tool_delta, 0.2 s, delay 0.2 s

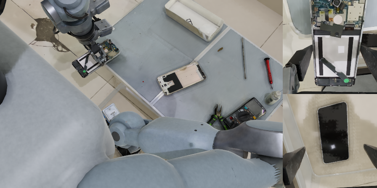R -70 1018 229, -11 98 14, 81 1 58, 91. L -149 821 455, 6 100 4, 64 0 -77, 72. Camera 1126, 0 93 37, 100 0 0

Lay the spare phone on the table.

R497501526500500499499 L500499500500500500486
